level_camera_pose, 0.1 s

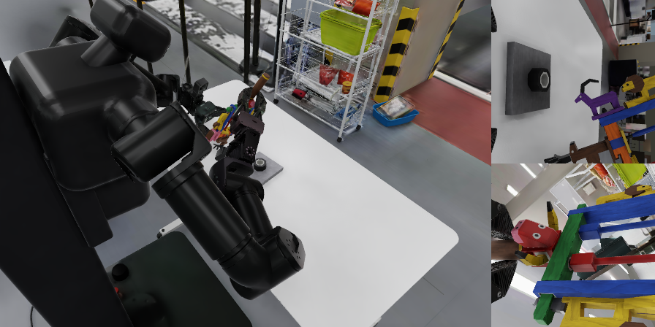R 35 575 921, 16 -21 96, -84 -55 2, 22. L -48 848 1044, 70 31 -64, -68 0 -74, 94. Camera 924, 1 69 73, 100 -1 0
R509644480516479596416445502022 L488712511570531436432500426094

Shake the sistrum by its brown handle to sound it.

R509642480510476597404471503000
